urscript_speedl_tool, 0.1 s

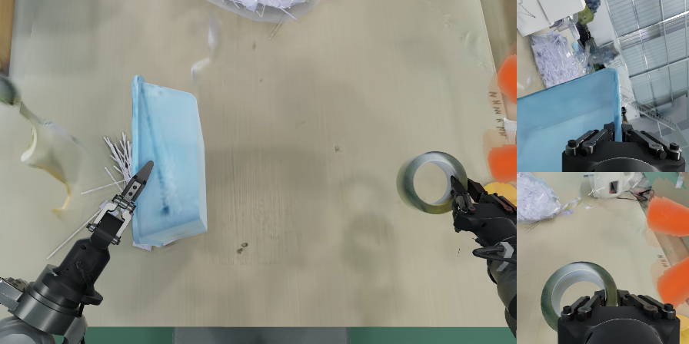R 330 676 154, 0 68 73, 100 0 0, 19. L -156 555 145, 49 3 87, 31 -94 -15, 11. Camera 853, -1 97 24, 100 1 0

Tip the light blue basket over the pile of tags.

speedl(in_tool([0.000, 0.000, 0.000, 0.00, 0.00, 0.00]), a=5) # right
rq_move(255) # right
speedl(in_tool([-0.114, 0.011, 0.081, 0.24, -0.27, 0.45]), a=5) # left
rq_move(255) # left
